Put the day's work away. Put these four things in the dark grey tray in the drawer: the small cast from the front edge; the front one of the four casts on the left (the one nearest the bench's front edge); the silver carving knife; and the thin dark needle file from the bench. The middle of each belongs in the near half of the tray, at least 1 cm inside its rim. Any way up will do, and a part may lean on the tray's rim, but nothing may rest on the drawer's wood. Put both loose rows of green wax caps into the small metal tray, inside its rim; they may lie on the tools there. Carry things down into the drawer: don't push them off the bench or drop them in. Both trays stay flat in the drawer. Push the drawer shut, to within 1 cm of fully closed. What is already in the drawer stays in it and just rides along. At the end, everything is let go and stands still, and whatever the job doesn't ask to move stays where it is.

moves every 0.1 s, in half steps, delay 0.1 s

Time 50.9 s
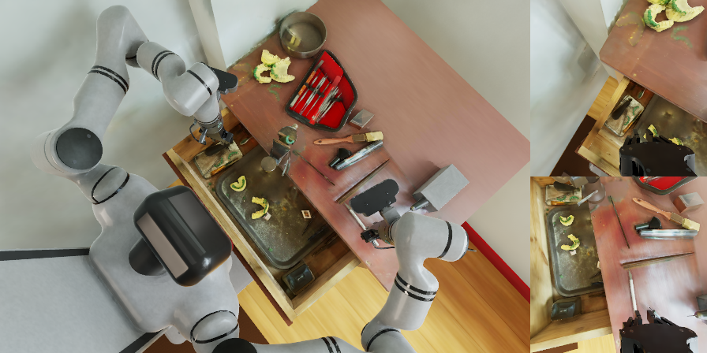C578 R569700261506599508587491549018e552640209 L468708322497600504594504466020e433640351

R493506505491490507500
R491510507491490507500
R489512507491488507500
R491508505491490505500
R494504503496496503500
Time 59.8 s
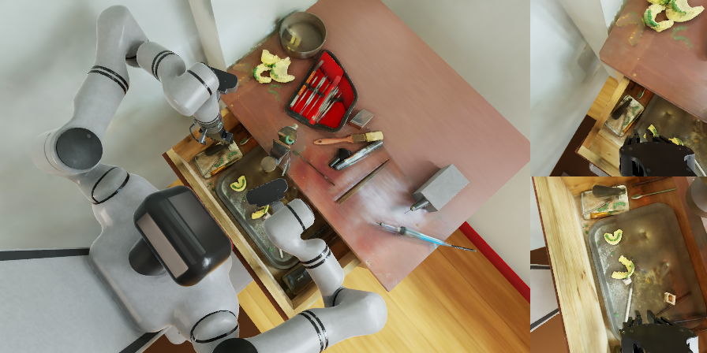C578 R513725263500600500590500544018e542659222 L468708322497600504594504466020e433640351

R533430569500480498500
R537434573500480498500
R536448567502484500500e499432540
R533460559502486500500e496442532
R531468552500490498500
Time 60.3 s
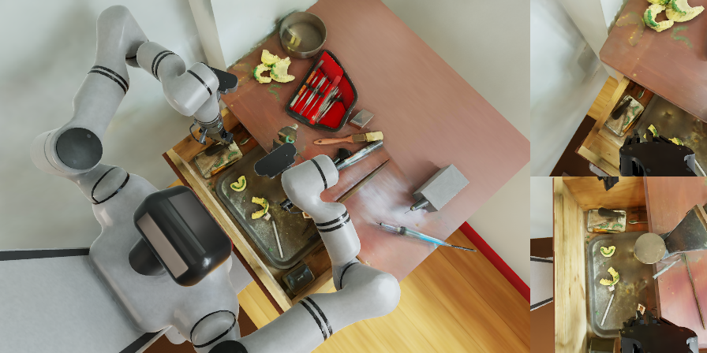C578 R521709280500600500580500560014e542643234 L468708322497600504594504466020e433640351

R531472556500488498500
R533478559500488500500
R529482554500490500500
R518488535
R515494526502496500500
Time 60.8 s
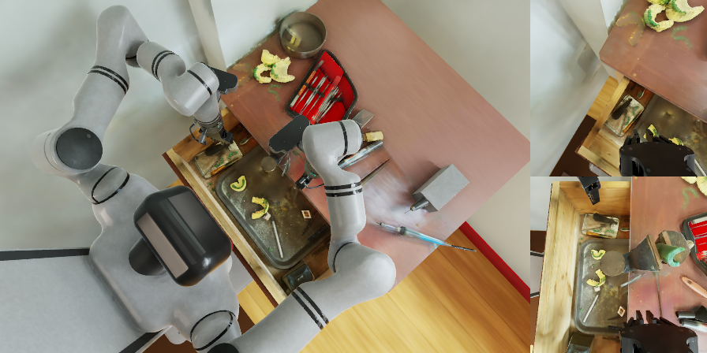C578 R530703294500600500573500568014e537634243 L468708322497600504594504466020e433640351

R519498527500492500500
R521498527
R513498522500496500500
R512500518
R510500515500498498500
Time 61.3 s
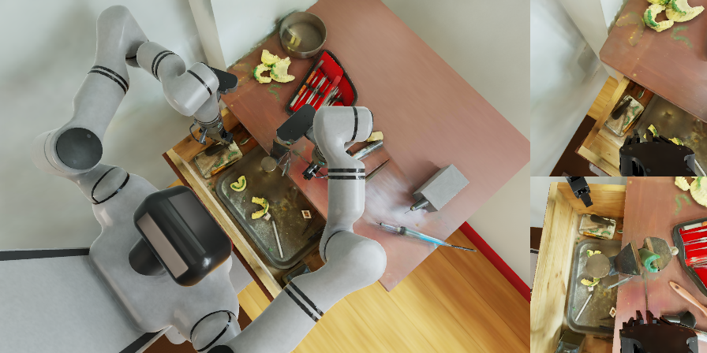C578 R533703299499600500570501572014e533631248 L468708322497600504594504466020e433640351

R510500513
R510500513500496500500
R510500513
R507498511
R503500506
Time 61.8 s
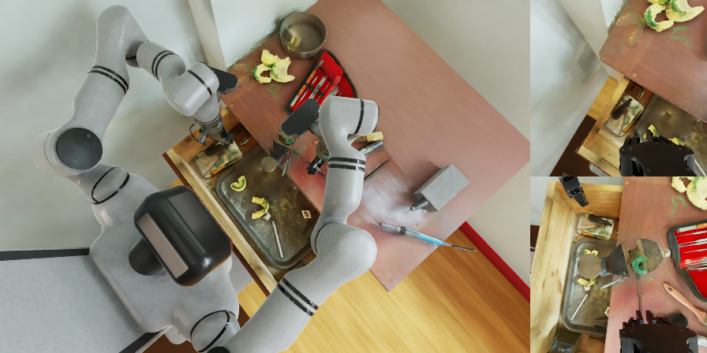C578 R536703302499600500568501573014e530629251 L468708322497600504594504466020e433640351

R504500502
hold
hold
R501520504500498498500
R499540506
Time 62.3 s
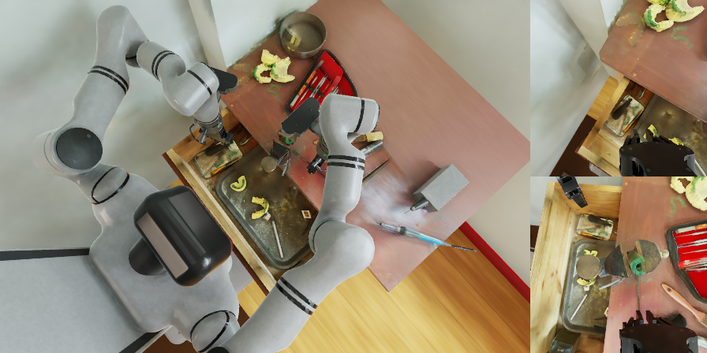C578 R536703302500600500568500573014e529629251 L468708322497600504594504466020e433640351

R496546501
R498540498
R500528498
R502520500
R502514500
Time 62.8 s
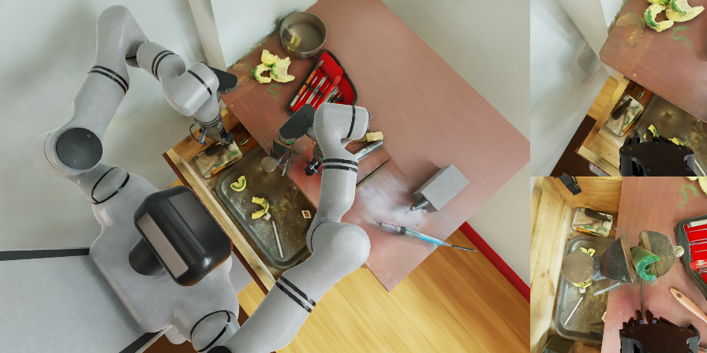C578 R535712303500600500567500574014e529633251 L468708322497600504594504466020e433640351

R500512498
R500508500
R500506500
R502506500500500500487
R502506500502500500487
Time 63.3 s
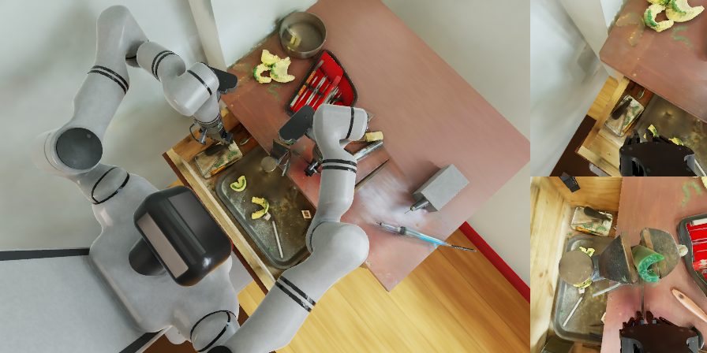C578 R535713303500600500567500574009e528634251 L468708322497600504594504466020e433640351

R502504500500500500495
hold
hold
hold
R500484500
